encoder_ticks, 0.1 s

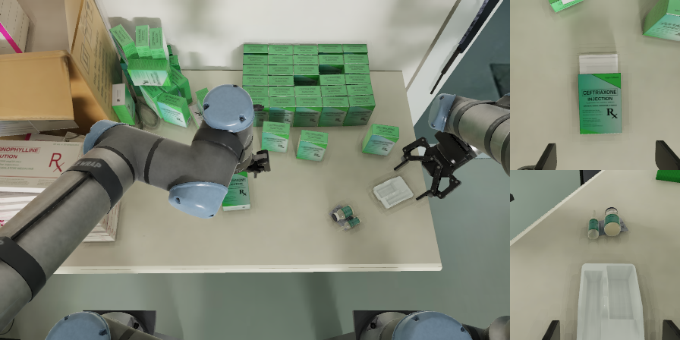R joints -104 -116 -113 -80 124 -145, 376 -377 30, -36 68 -64, 89 47 -1, 87. L joints -109 -82 -126 -58 92 -24, 345 46 151, 9 1 -100, 8 -100 0, 88. Camera -16 12 965, 42 -1 -91, 0 -100 1
864,733,765,1133,3464,401,87,806,1110,618,1394,3095,1770,88

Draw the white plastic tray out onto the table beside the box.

855,788,805,1059,3445,404,88,806,1110,618,1394,3095,1770,87
